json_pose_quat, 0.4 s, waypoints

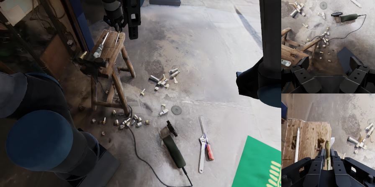R 547 77 84, 30 -17 -94, -47 -88 0, 11. L 179 125 305, -2 0 -100, -99 16 2, 85. Camera -154 228 506, 51 -20 -83, -37 -93 0
{"right": {"position": [0.547, 0.077, 0.084], "rotation": [0.044, 0.955, -0.239, 0.170], "gripper": 0.011}, "left": {"position": [0.179, 0.125, 0.305], "rotation": [0.005, 0.650, -0.760, -0.008], "gripper": 0.085}}

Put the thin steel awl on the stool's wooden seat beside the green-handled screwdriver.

{"right": {"position": [0.600, 0.107, 0.047], "rotation": [0.045, 0.954, -0.240, 0.171], "gripper": 0.000}}
